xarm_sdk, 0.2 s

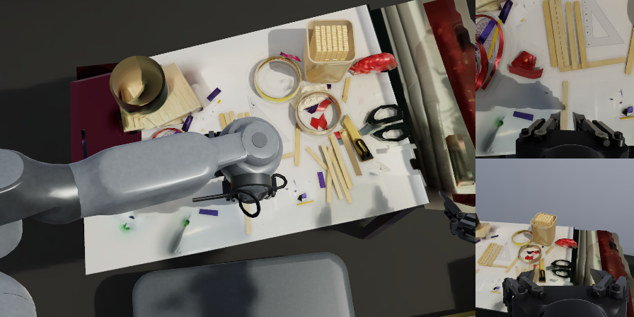R 292 -349 248, 78 18 -60, 24 -97 3, 89. L 352 -24 34, 0 0 -100, -3 -100 0, 22. Camera 121 22 1121, 28 -3 -96, -11 -99 0
right.set_servo_cartesian([291.8, -349.4, 247.7, 177.6, -53.2, 16.1])
right.set_gripper_position(850)
left.set_servo_cartesian([351.5, -24.2, 33.5, -179.8, -0.1, -1.6])
left.set_gripper_position(205)

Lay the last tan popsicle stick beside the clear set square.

left.set_servo_cartesian([346.3, -21.5, 30.2, -179.7, -0.1, -1.7])
left.set_gripper_position(210)
